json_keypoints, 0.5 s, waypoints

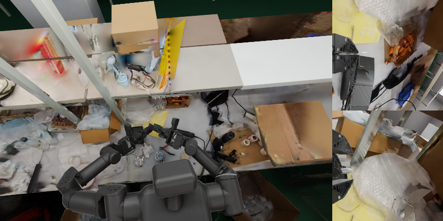R 463 89 156, 63 65 -41, 17 -64 -75, 46. L 449 104 139, 58 -70 -41, -49 -70 51, 3. Camera 51 12 1289, 42 -2 -91, -9 -100 -2
{"right": {"points": [386.8, 10.5, 205.9, 457.4, 110.0, 181.0, 468.5, 67.8, 131.4]}, "left": {"points": [379.4, 188.2, 188.4, 443.1, 95.5, 145.0, 454.5, 111.9, 133.1]}}

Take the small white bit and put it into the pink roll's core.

{"right": {"points": [332.6, -78.0, 205.5, 373.5, 42.6, 181.1, 416.0, -23.8, 122.3]}, "left": {"points": [286.9, 315.6, 225.0, 342.9, 252.4, 139.2, 351.5, 269.8, 134.3]}}
